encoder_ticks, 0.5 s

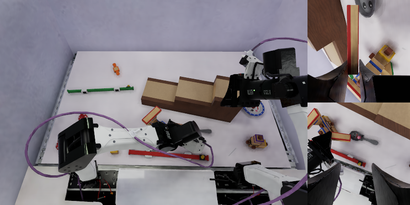R joints 8 67 86 -76 -19 7, 218 -219 281, 48 38 -79, 19 -93 -32, 53. L joints -75 98 65 -26 -27 51, 206 -36 100, 56 -31 -77, -69 33 -64, 15. Camera -110 32 836, 51 2 -86, 1 -100 -2
2136,2812,3027,1188,1836,2125,53,1199,3165,2791,1752,1739,2624,15

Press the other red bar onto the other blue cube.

2166,2907,3069,1120,1779,2310,55,1220,3009,2713,1798,1575,2801,0
